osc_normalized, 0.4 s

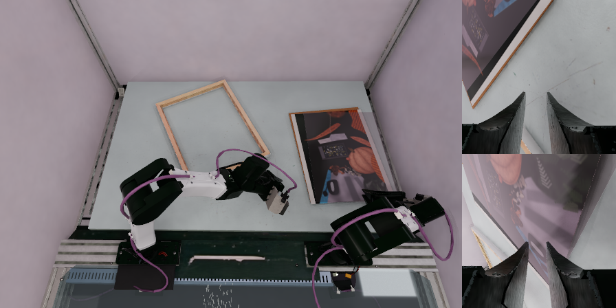R 193 -432 58, 78 -6 -62, -63 -10 -77, 18. L 218 -127 83, 7 -82 -56, -61 41 -68, 22. Camera -167 14 959, 50 3 -87, 1 -100 -2

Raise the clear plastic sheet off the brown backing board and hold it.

[-0.114, -0.119, -0.059, 0.055, -0.124, -0.185, 0.60, -0.130, -0.227, -0.145, -0.058, -0.317, -0.266, 0.50]
